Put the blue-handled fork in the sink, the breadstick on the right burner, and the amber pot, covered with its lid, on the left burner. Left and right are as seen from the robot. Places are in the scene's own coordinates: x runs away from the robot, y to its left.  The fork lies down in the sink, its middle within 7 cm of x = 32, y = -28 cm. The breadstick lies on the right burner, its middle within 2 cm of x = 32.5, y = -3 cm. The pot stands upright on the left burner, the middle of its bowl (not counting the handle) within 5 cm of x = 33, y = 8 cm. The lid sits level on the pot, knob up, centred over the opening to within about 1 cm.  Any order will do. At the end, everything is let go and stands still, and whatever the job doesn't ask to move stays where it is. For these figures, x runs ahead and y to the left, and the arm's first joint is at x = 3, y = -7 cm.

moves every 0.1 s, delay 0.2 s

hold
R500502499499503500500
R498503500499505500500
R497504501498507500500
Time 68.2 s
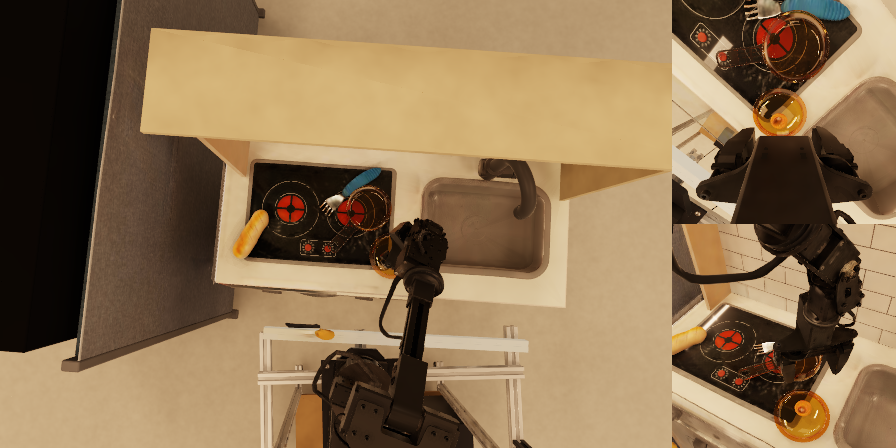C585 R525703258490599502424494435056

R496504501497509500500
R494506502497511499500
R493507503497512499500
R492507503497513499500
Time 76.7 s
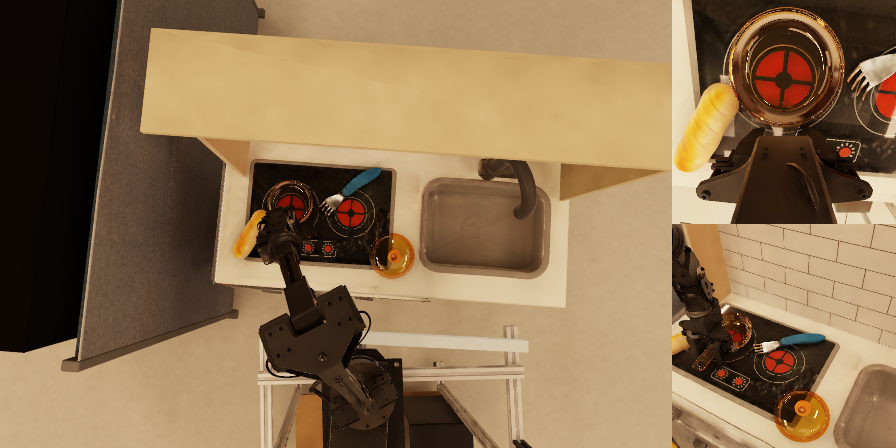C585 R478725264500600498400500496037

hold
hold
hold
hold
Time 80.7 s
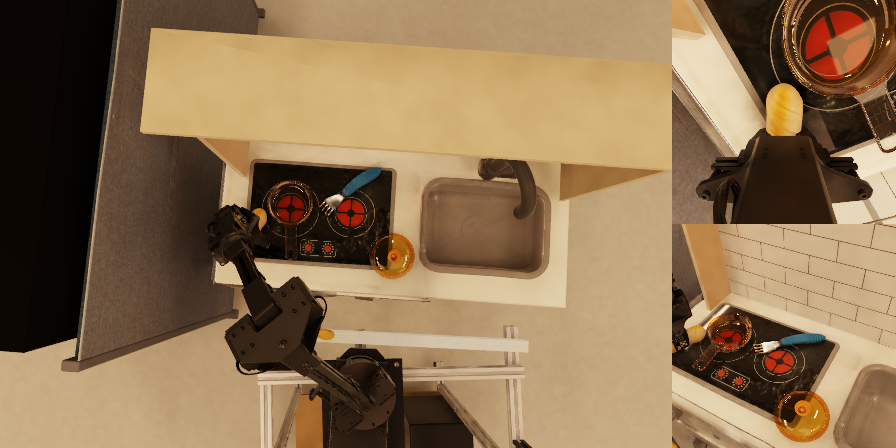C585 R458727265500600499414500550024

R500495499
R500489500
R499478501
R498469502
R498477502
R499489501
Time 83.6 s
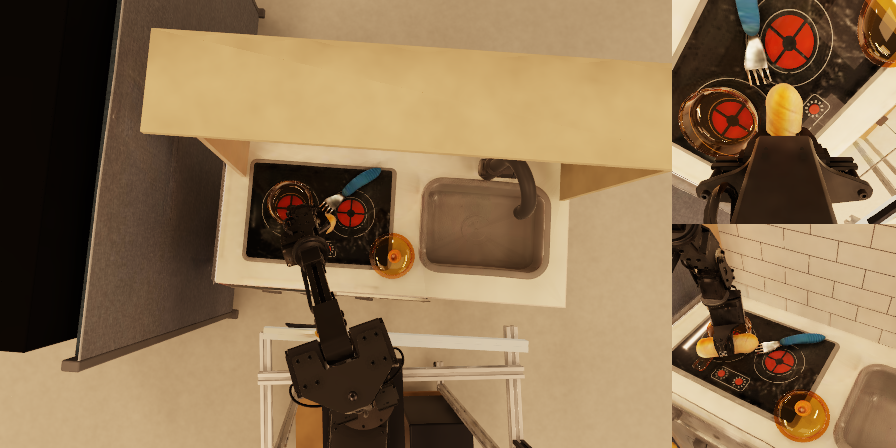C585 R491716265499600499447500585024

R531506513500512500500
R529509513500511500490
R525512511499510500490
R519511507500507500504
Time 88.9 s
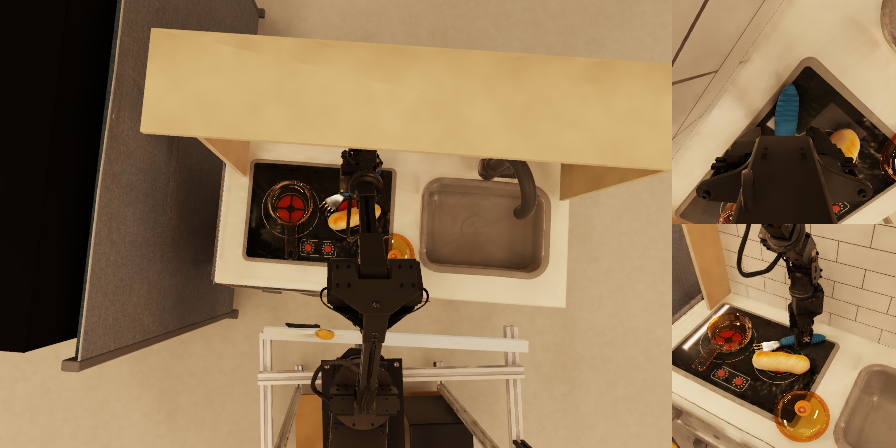C585 R510726290499600499441500581045

R500504500500500500464
R500501500500500500464
R500501499500500500477
R500501499500500500489
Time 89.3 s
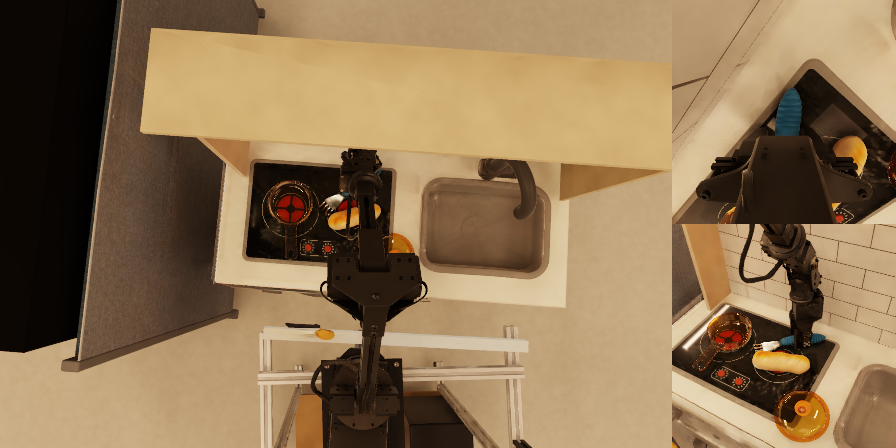C585 R510727290499600499441500581021

R500501499500500500489
R500501499500500500489
R500495500
R500490500
R500479500
R500469500
R500475502
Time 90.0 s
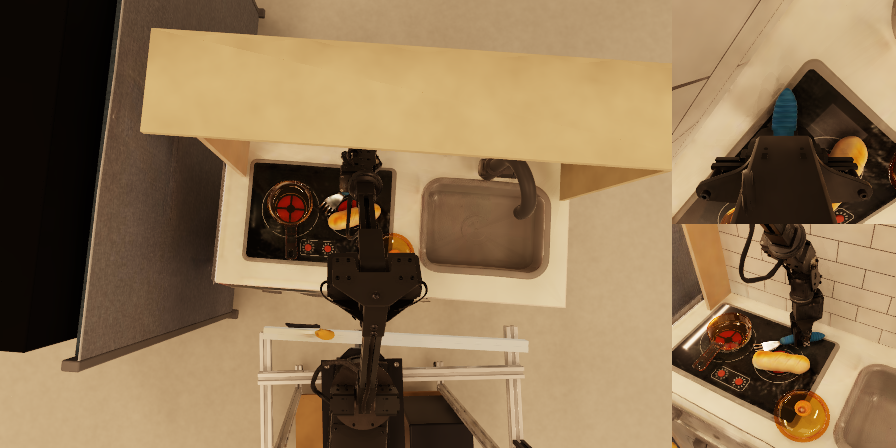C585 R510726290499600499441500581021

R500487502
R500496500
R500497500
R500496500
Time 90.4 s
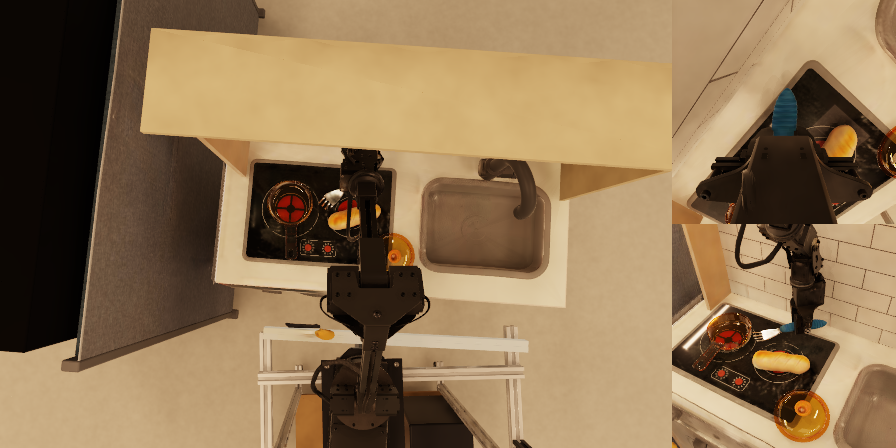C585 R510720291499600501441498581021

R500496500
R500497500
R500498500
hold
hold
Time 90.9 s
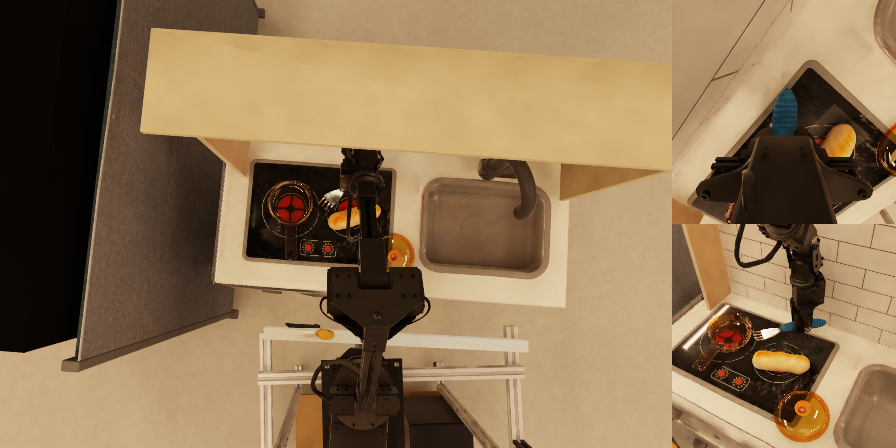C585 R510719291499600501441498581021

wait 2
R510496497500492499490
R519493493500484500490
R528494490500483500490
R532497489499485500490
R532499489499484500490
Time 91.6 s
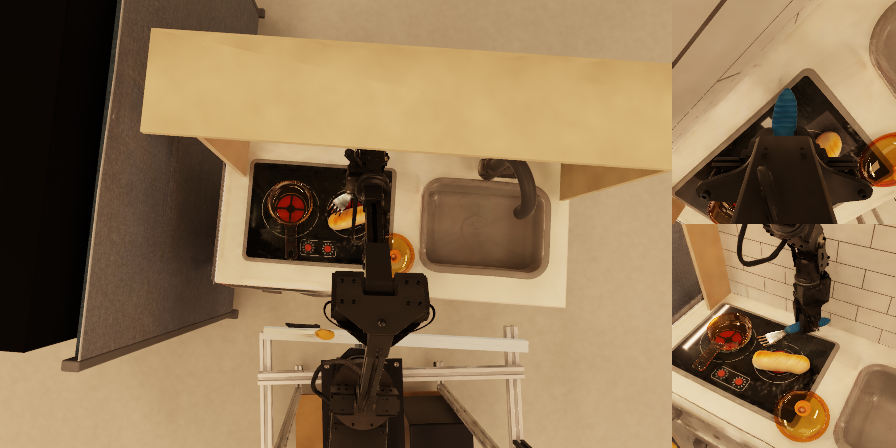C585 R515717289499600501426498568021

R531500489500484500490
R531500489500484500490
R531500489500484500490
R532500489500485500490
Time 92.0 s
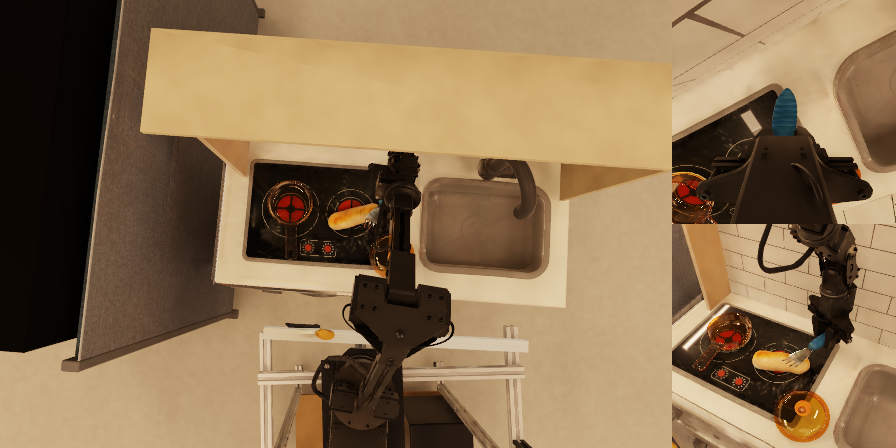C585 R526717285499600499411499546021

R531500488500485500490
R531500488500484499490
R531501488500484499490
R531501488500484500490
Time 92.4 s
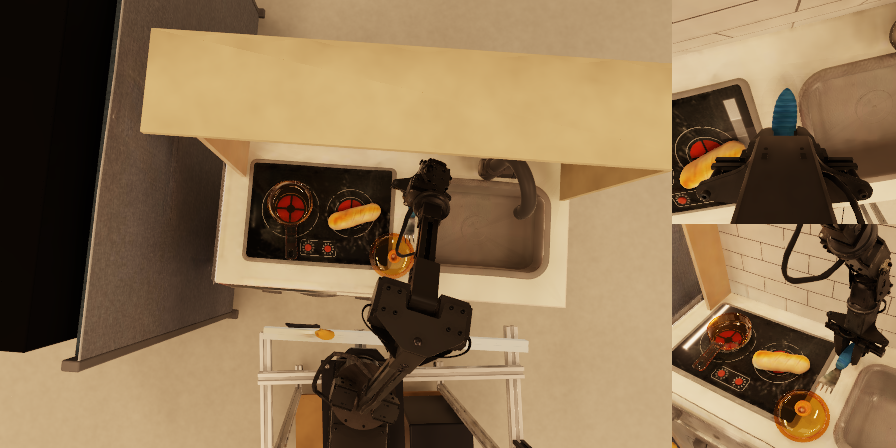C585 R537717280499600498402499522021

R532501488500484500490
R532500489500485500490
R532501488499485500490
R531504488500484499490
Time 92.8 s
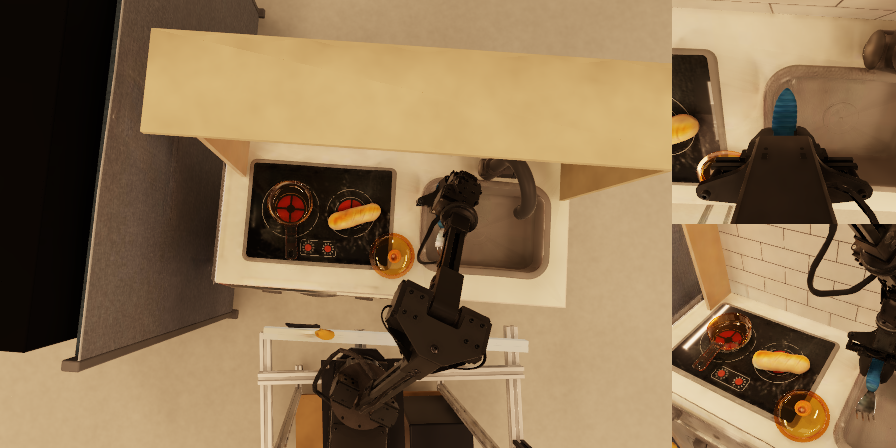C585 R548717275499600498400499496021

R530505489500483499490
R520518491499484500490
R513528495499484500490
R505534496498482501490
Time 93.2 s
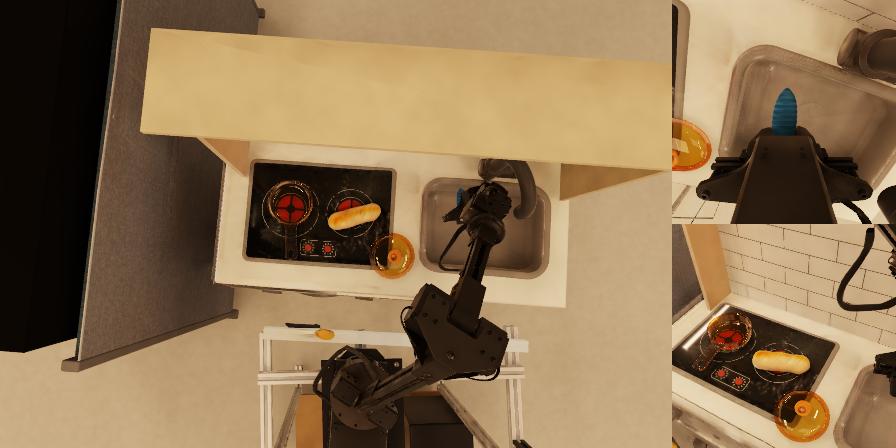C585 R558718272501600499404500471021

R502535498498482500490
R501534499499484500490
R500531498499486501490
R500523498499491501490
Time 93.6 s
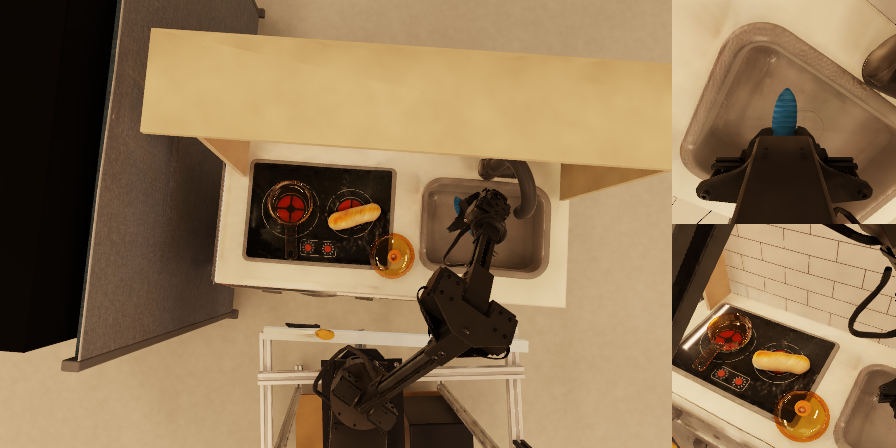C585 R560729271501600498413500451021

R500519499499496500490
R500517500
R500517499
R499514499
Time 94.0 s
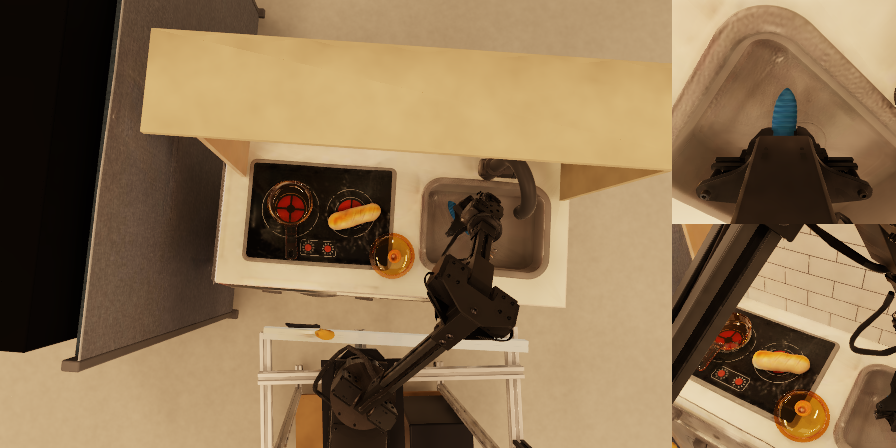C585 R560737271501600497419499442021

R500512500
R500510500
R500510500
R500510499
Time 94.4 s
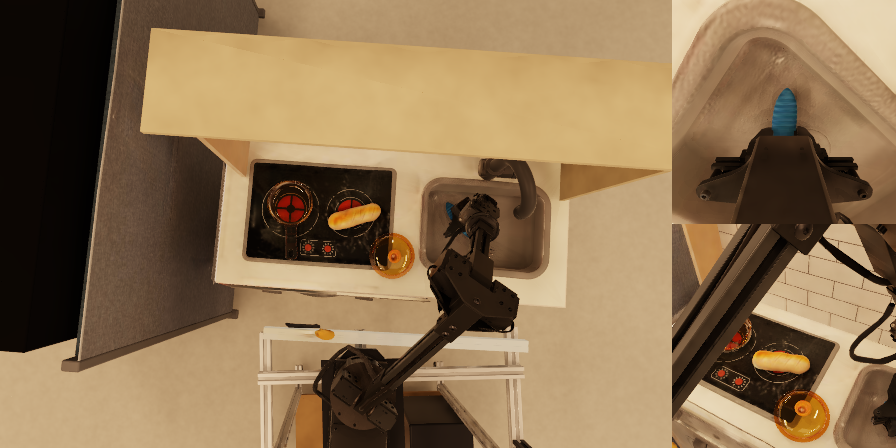C585 R560741271501600497419499442021

R500511499
R500508500
R500505499500499500516
R500503500500500500516
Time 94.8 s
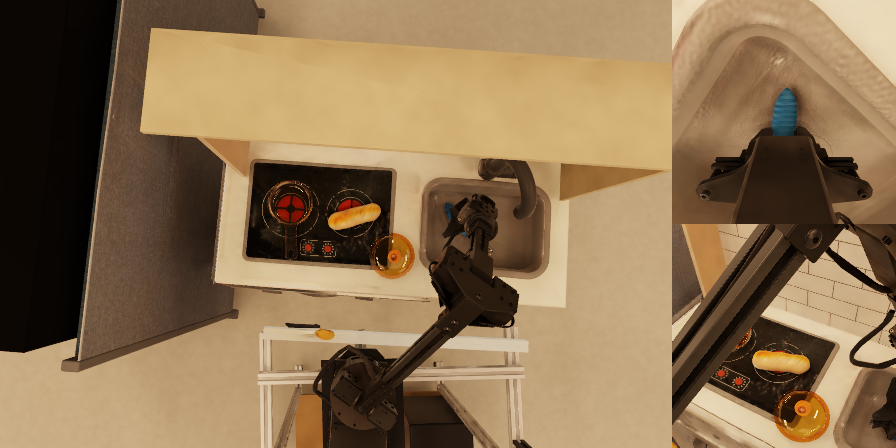C585 R560743271501600497419499442021

R500503500500500500512
R500503500
R500503500
R500503499
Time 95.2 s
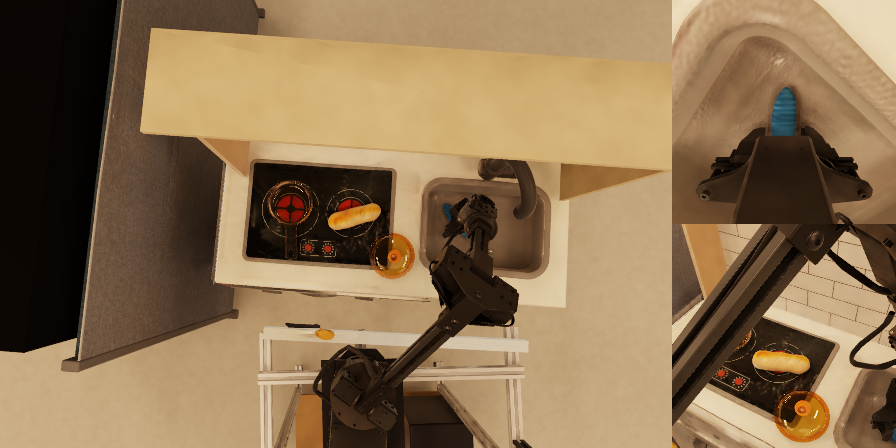C585 R560743271501600497419499441036

R500502499
hold
hold
hold
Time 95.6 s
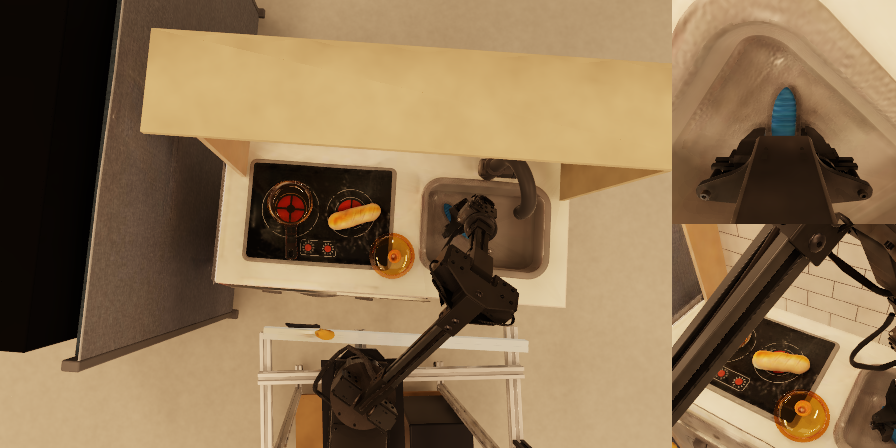C585 R560744271501600497419499441036

hold
R500483500
R499465500500500501500
R497454500502500501500
R495451499503499501500
R486455495503500502505
R481459492502500502505
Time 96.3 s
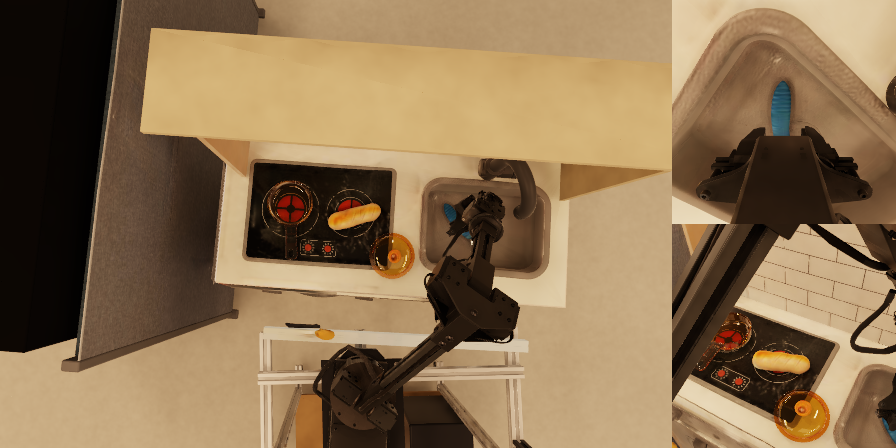C585 R559730271500600499420500440036

R477469490502500502500
R476478491
R470487489501499501500
R464492487502499502500
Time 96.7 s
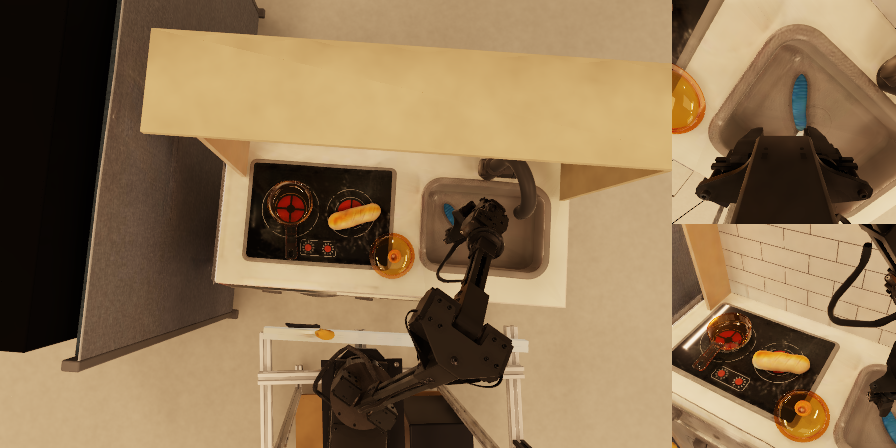C585 R553719266497600501419498442040

R462495486502499502500
R475495492
R477496493501499501506
R475497491502501501506
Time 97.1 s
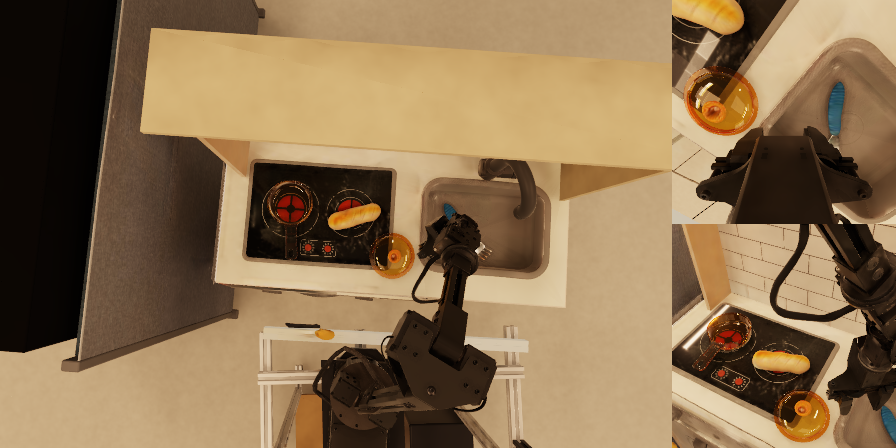C585 R542718261495600501420496440040

R473497489501500502500
R478497492
R482497494
R488498496
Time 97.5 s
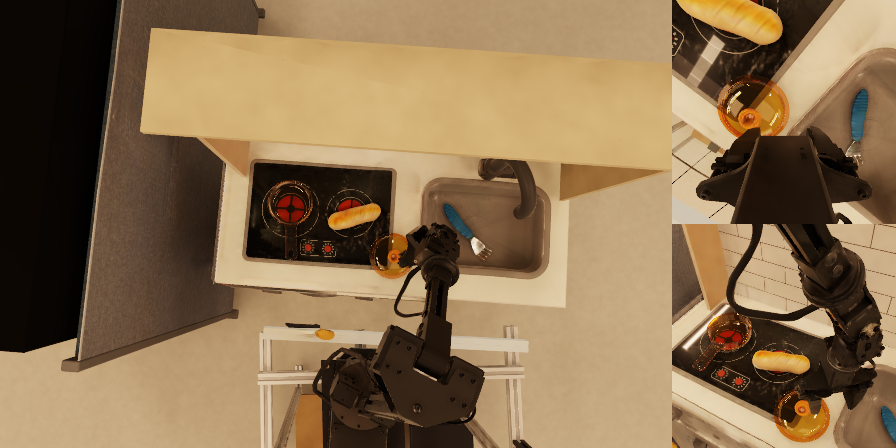C585 R532717257493600502420495440046

R490499498
R490501497501500501500
R490501497
R491501497
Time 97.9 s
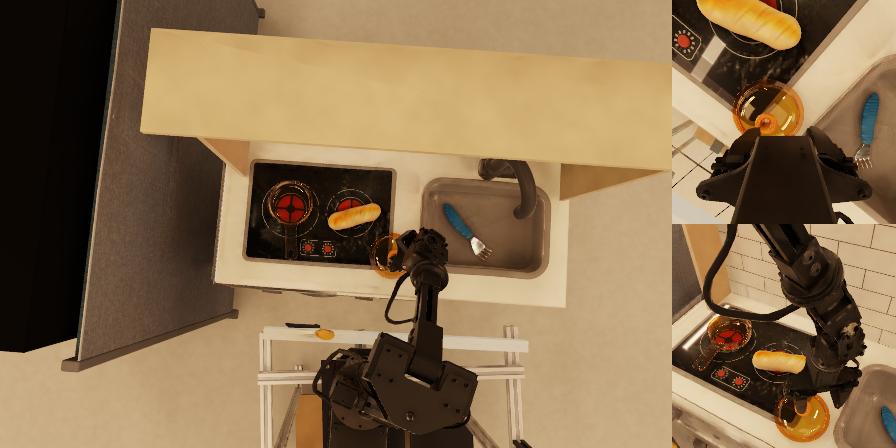C585 R529718256492600503419495441046

R491501497
R491501497
R492500498
R494499499
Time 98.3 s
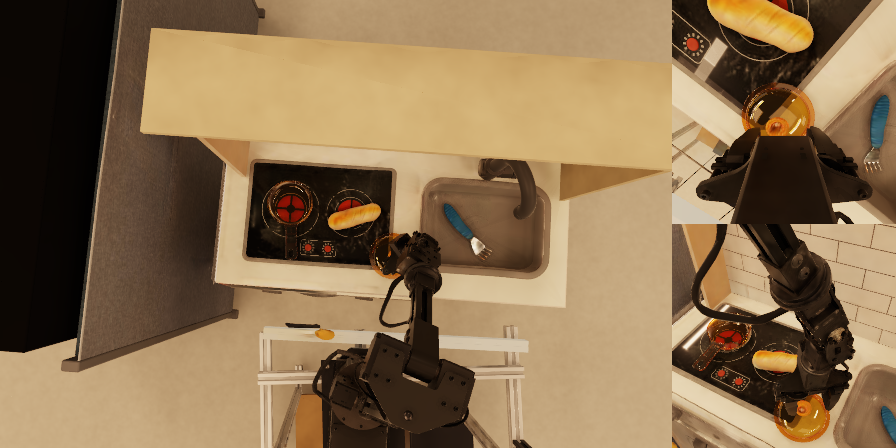C585 R526719254492600503420495441046

R496499499
R497498500
R498498500
R498498500
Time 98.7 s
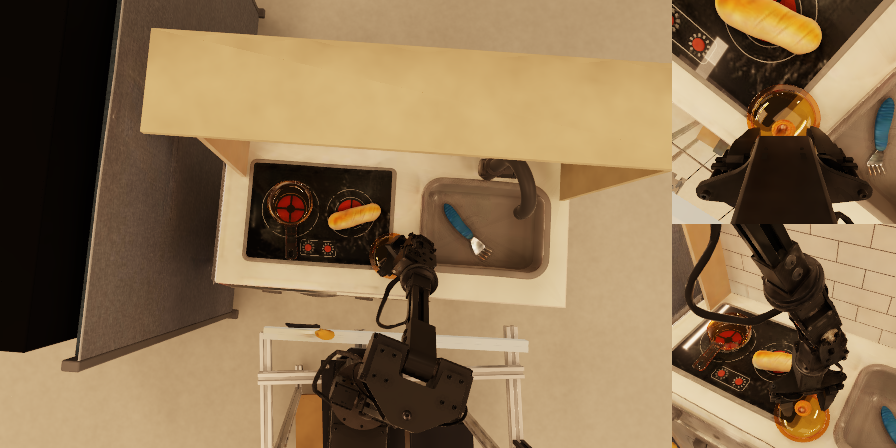C585 R525719254492600503420495440046

R498498500
R498499500
hold
hold
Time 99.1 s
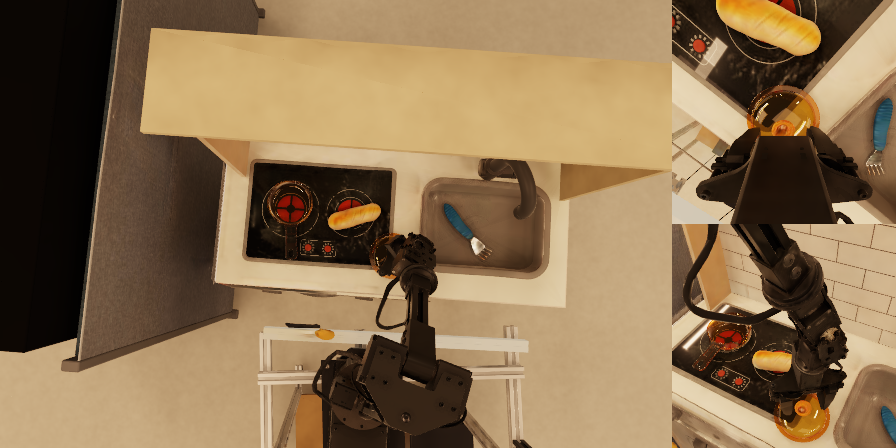C585 R525719254492600503420495440046

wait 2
R500504500
R499508499
R498513499
R498516498
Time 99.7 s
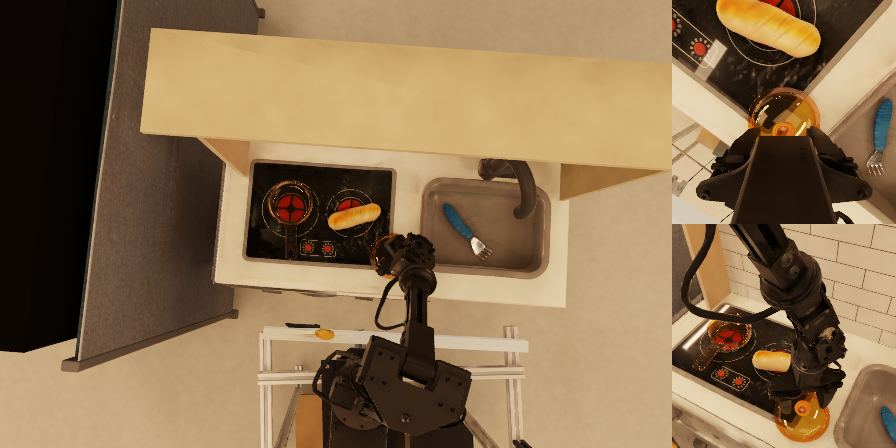C585 R525719255492600505419497441046

R498514497
R499510497
R499506499500499501466
R499504498500499501466
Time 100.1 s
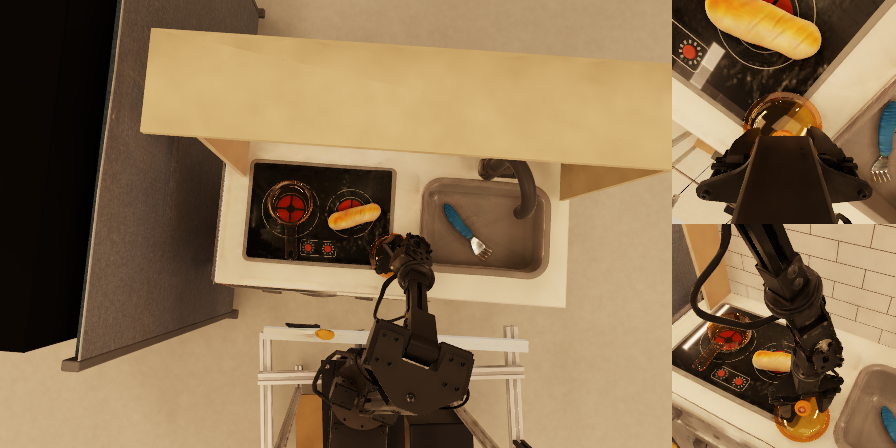C585 R525723255492600505419496442046

R500503498499499500479
R500503498498499500489
R500503498499499500489
R500503497499499500489
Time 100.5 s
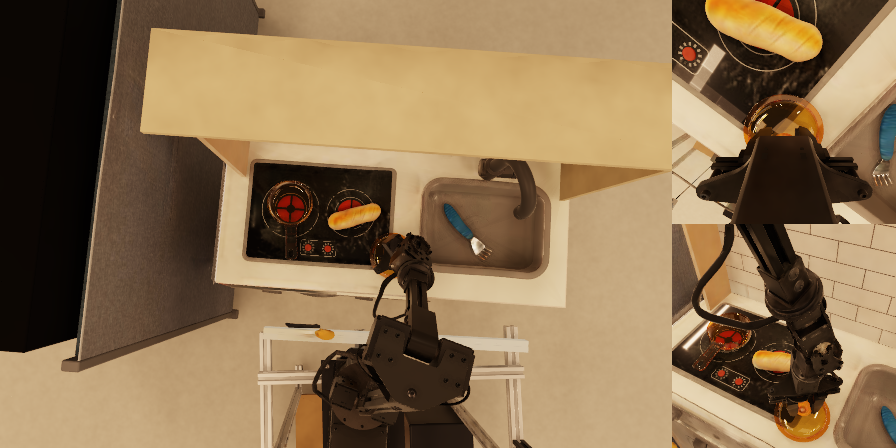C585 R524723255491599506419497442024

R500497498
R500491499
R500480499
R500470500
R502477503
R502489504
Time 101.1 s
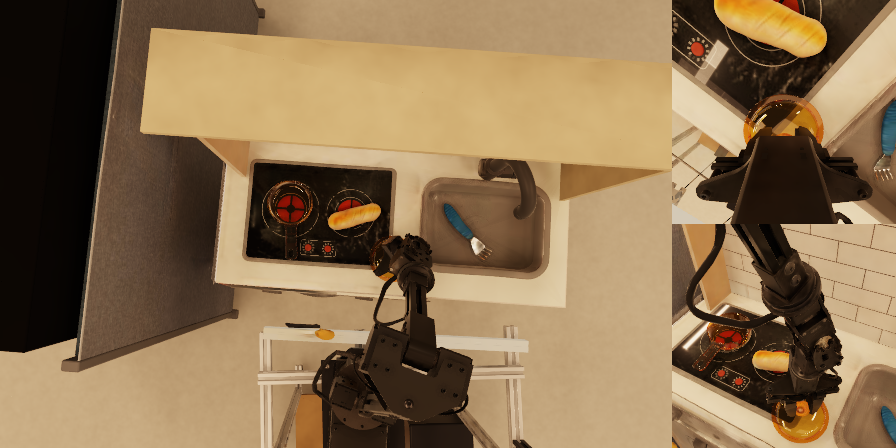C585 R524718254491600503419495441024

R501497502
R501497501
R501497502
R501497501
hold
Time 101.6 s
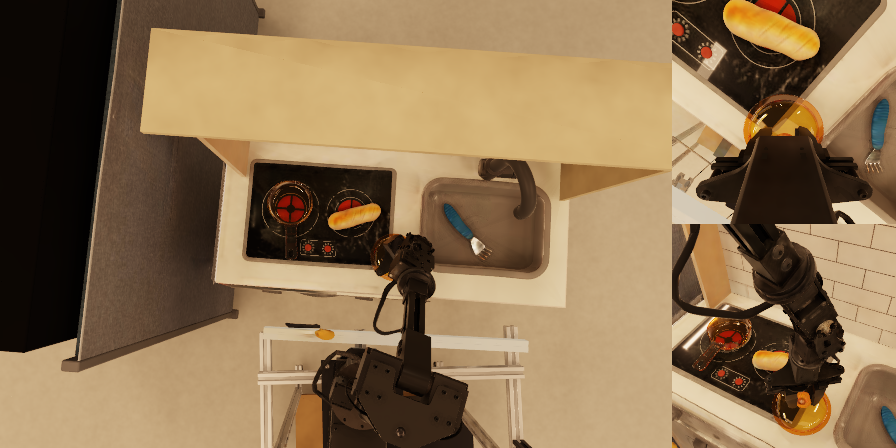C585 R524716255492600505419496441024

hold
hold
hold
hold
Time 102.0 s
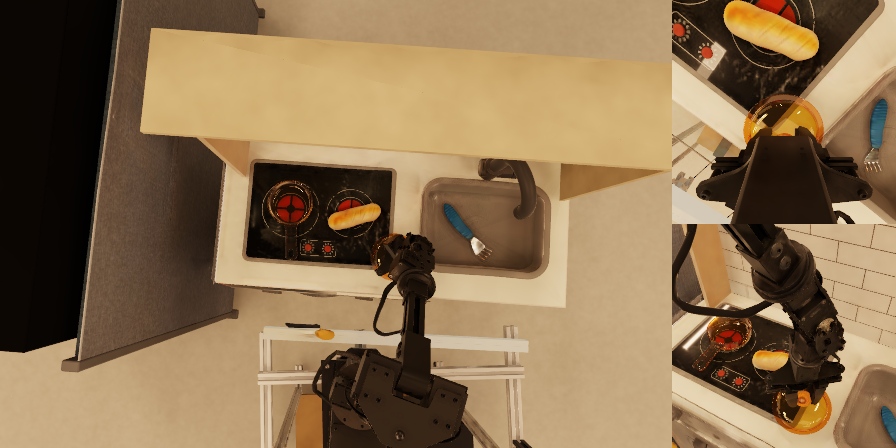C585 R524716255492600505419497441024

R492492505500495500490
R484484509500491499490
R477487513501489498490
R474492516501488498490
R468497516500487498490
R464499519500486498490
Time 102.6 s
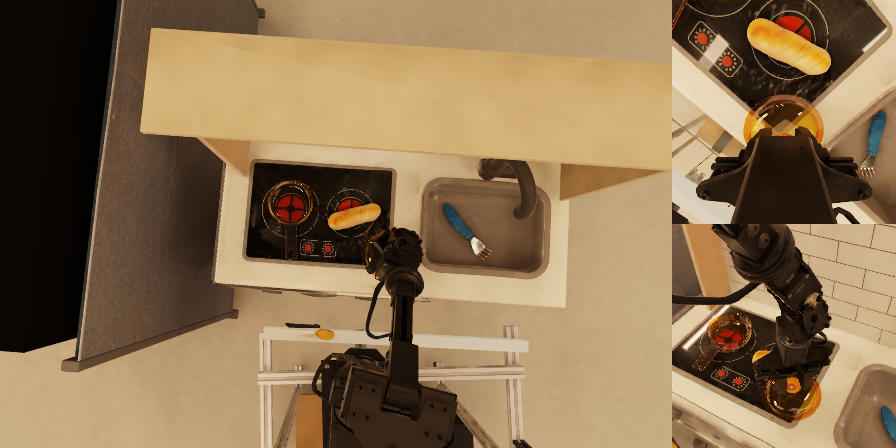C585 R517711257493600503426496433024

R462501519500484498490
R475503511499489499490
R475503509499490499490
R471503513498489499490
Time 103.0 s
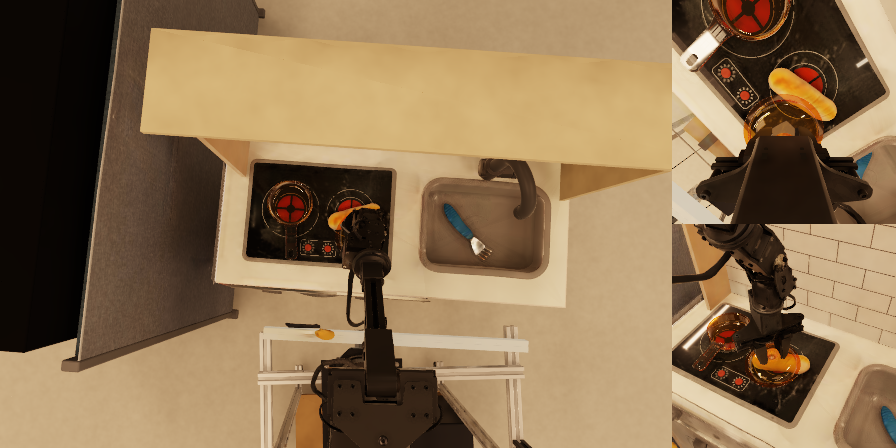C585 R505710264495600504438500421024

R464502517499486499490
R475503510499490499490
R475503509499490498490
R471503513499488498490
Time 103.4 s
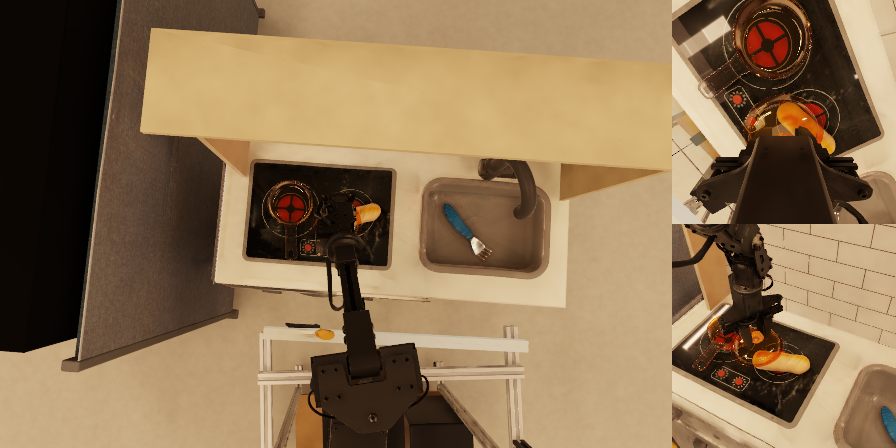C585 R495710269496600503449500414024

R465503516499486498490
R475504509499491499490
R479505507499492499490
R481505507498493499490
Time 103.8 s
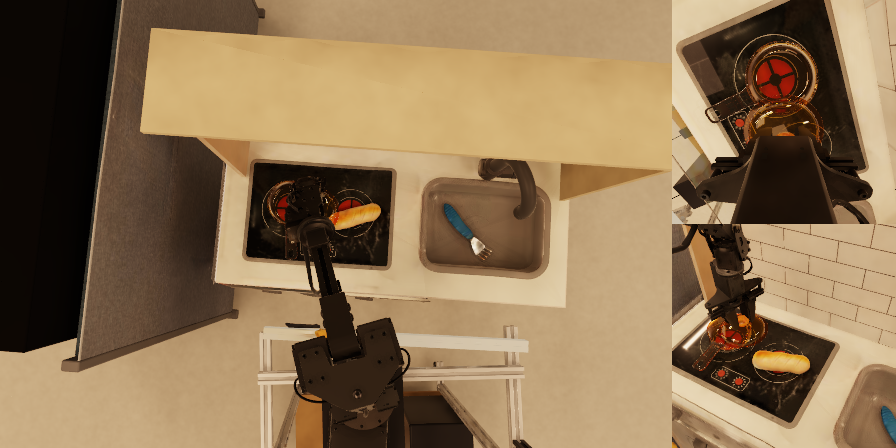C585 R486710275498600502461501408024

R483505507499493499490
R486509504499494499490
R489511503499494499490
R491511502499495499490
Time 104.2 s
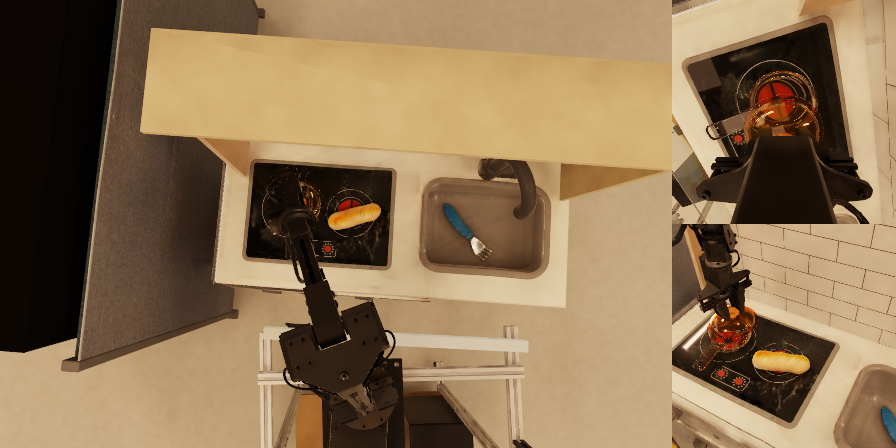C585 R480711278499600502467501406024

R493510502499496499490
R494509502499496499490
R495507502500497499490
R497507501
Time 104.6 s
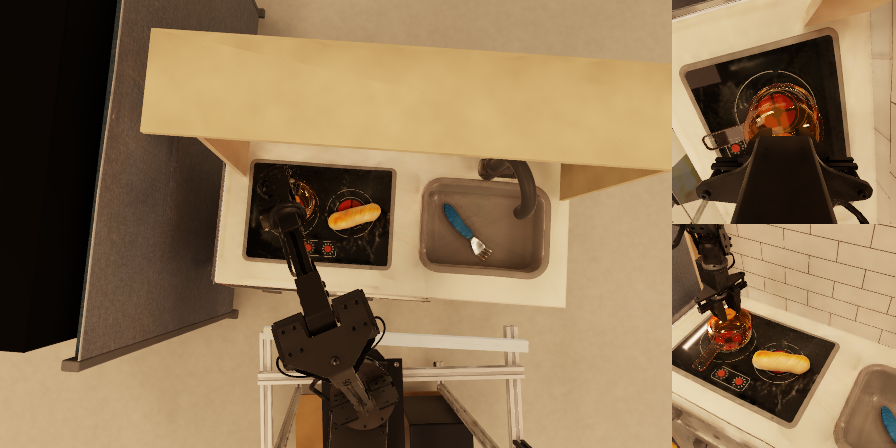C585 R478713279500600500470500405024

R497508501
R497509501
R498507500
R498505500
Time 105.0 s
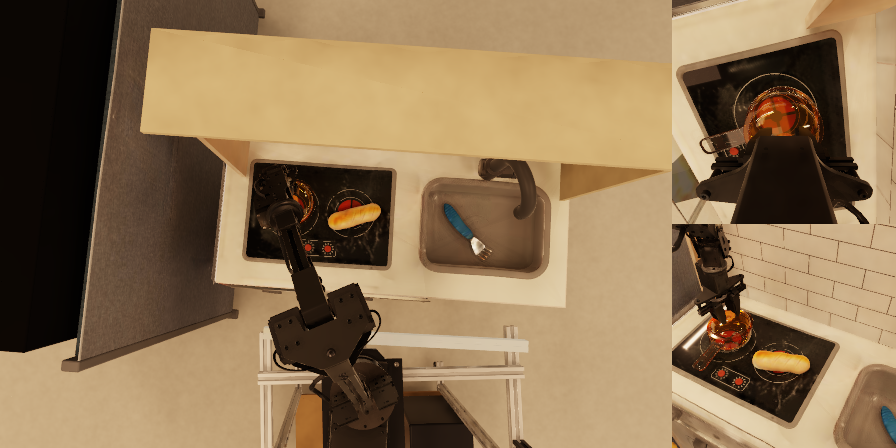C585 R477715278501600499471499404024

R499504501
R499503500
R499503500
R499503500
R499502500
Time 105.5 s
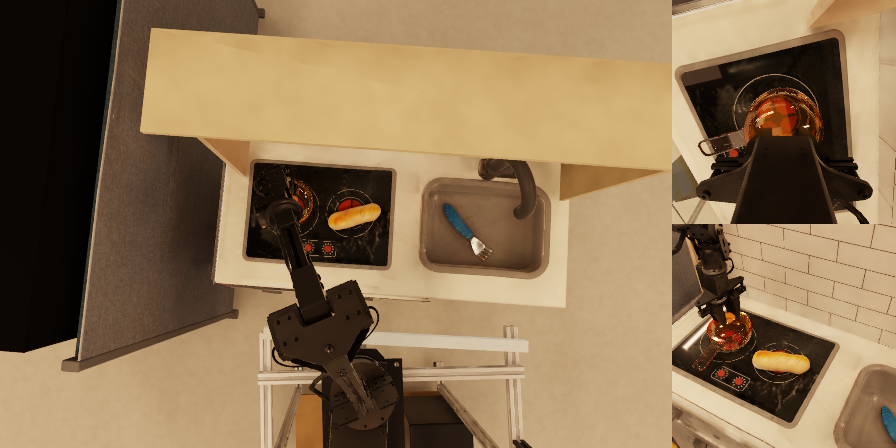C585 R477716278501600499472499404024

hold
hold
hold
hold
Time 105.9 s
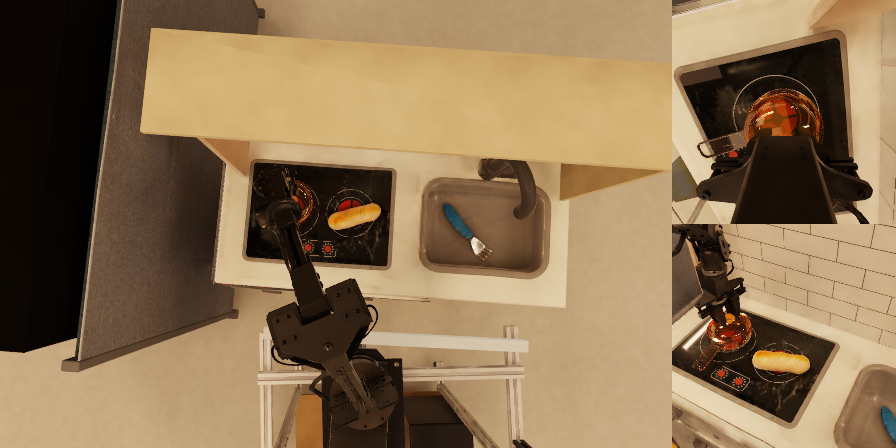C585 R477717278501600499472499404024

R500500500500499500517
R500500500499499500517
R500500500500500500512
hold
hold
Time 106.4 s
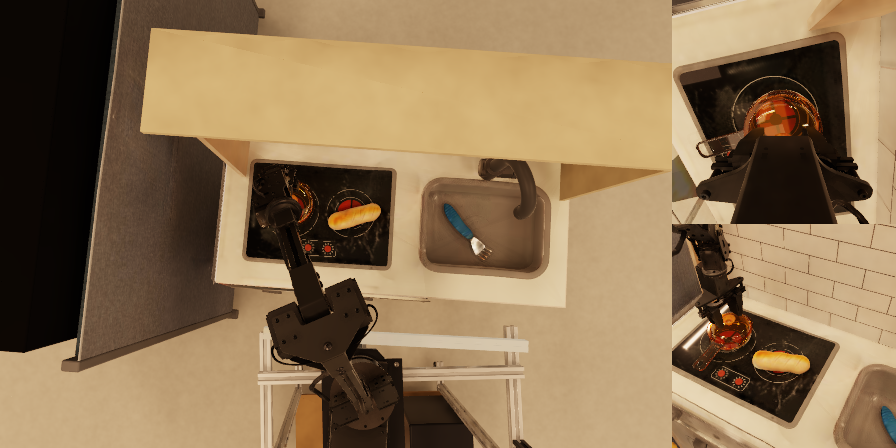C585 R477716279501600499473499404039

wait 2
R500484498
R501467496
R502469488500500500506
R503476482502500501506
R505486475501500500507
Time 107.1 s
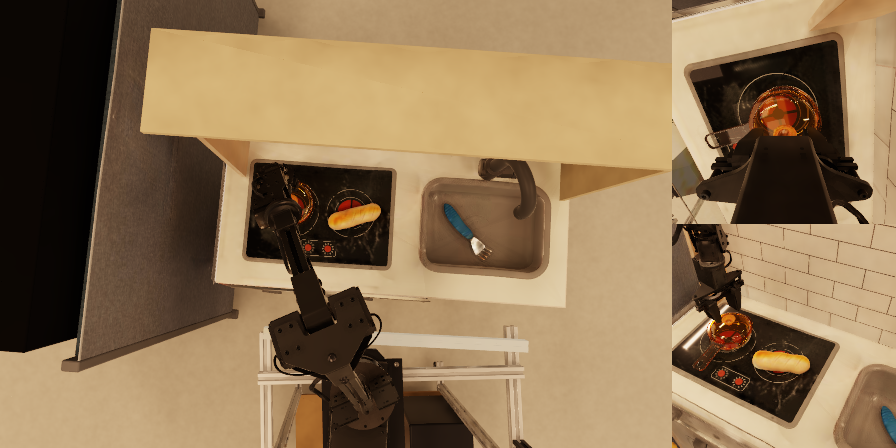C585 R477709278500600501473501404041

R506491473
R505493476501500501506
R504495479
R503495483
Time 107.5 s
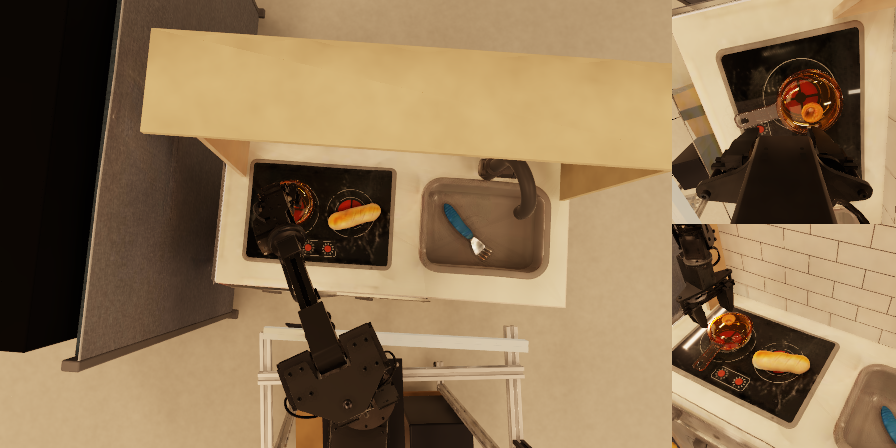C585 R479706268501600498474499403048

R501496490
R500497492
R501498492
R501498491
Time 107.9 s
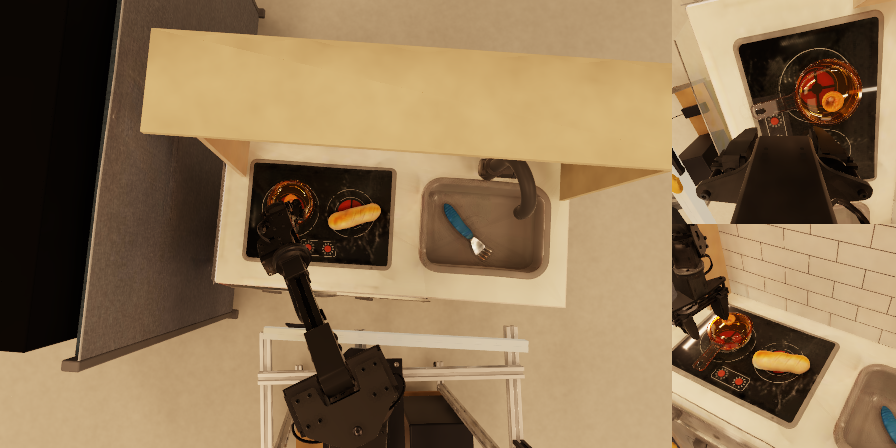C585 R480706262501600499474499403051

R501498492
R501498493
R501497493
R501497493
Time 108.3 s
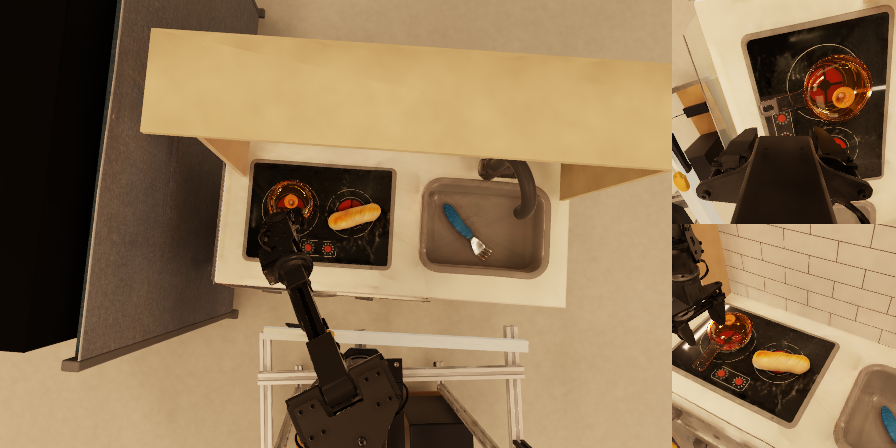C585 R481706259501600499475499403051

R500498496
R499498498
R499498499
R499498500
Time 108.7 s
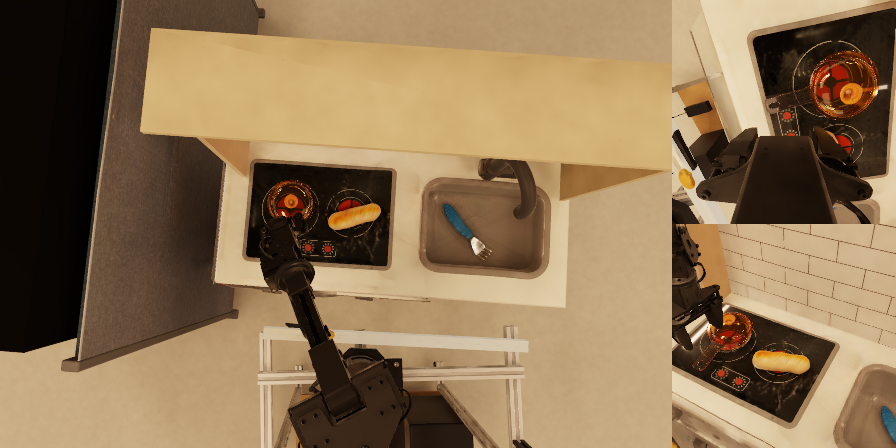C585 R481705258501600499475499403051

hold
hold
hold
hold
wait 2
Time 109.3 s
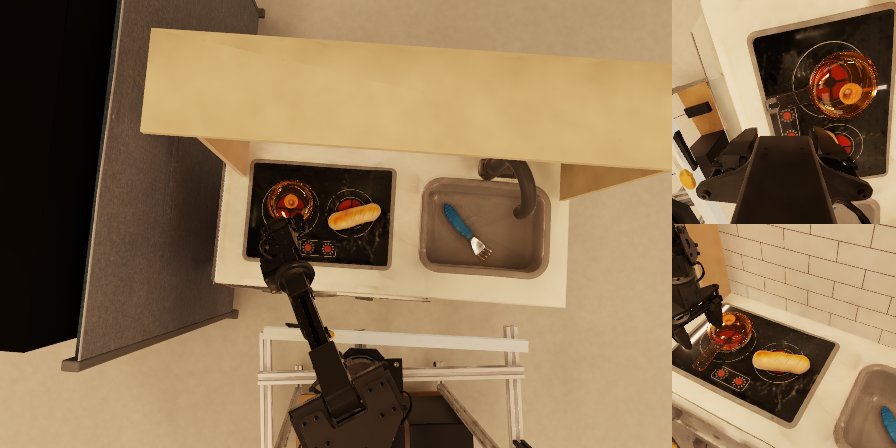C585 R481705258501600499474500403051

hold
hold
hold
hold
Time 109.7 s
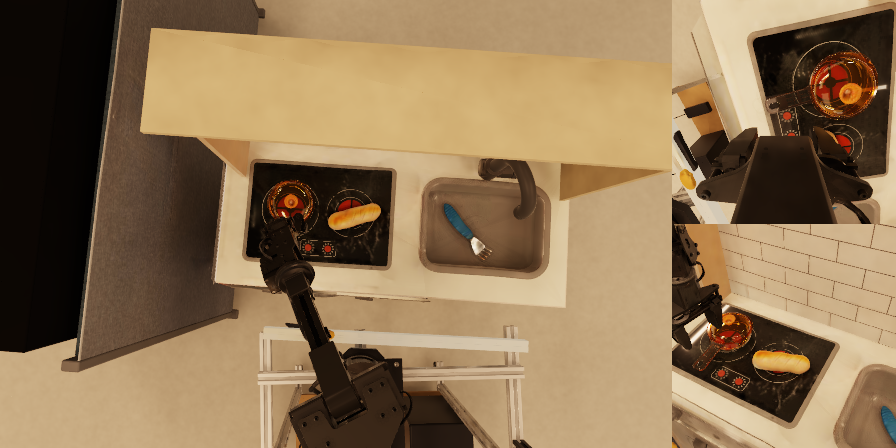C585 R481705258501600499474500403051

hold
hold
hold
hold
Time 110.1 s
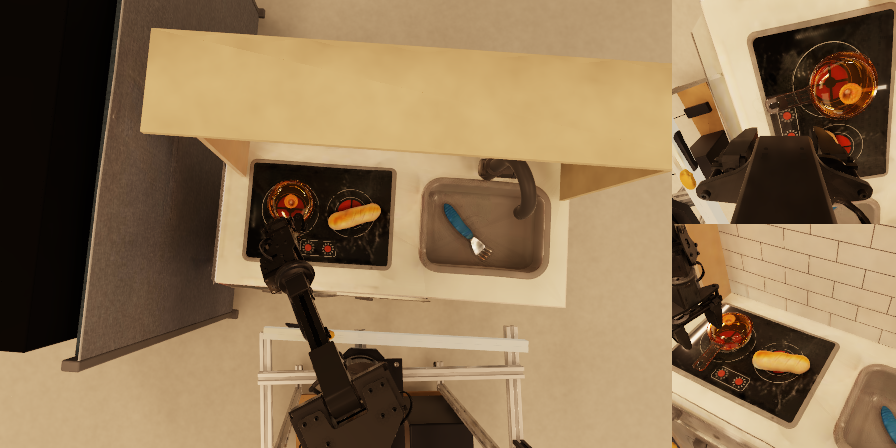C585 R481705258501600499474500403051

hold
hold
hold
hold
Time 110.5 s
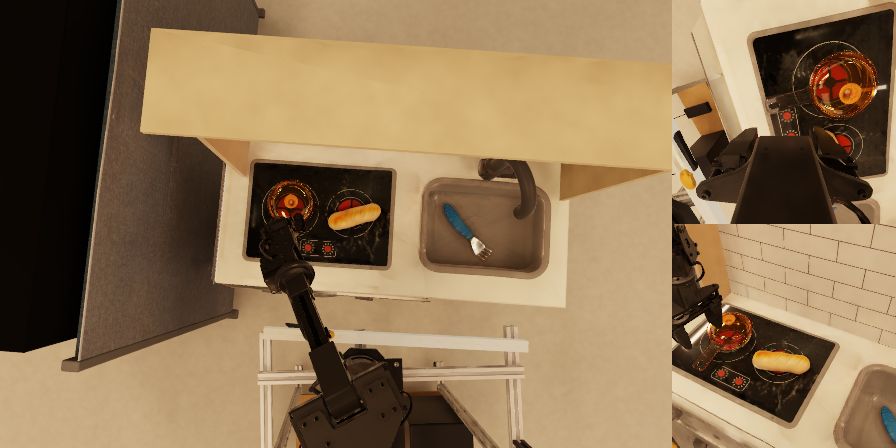C585 R481705258501600499474500403051

done
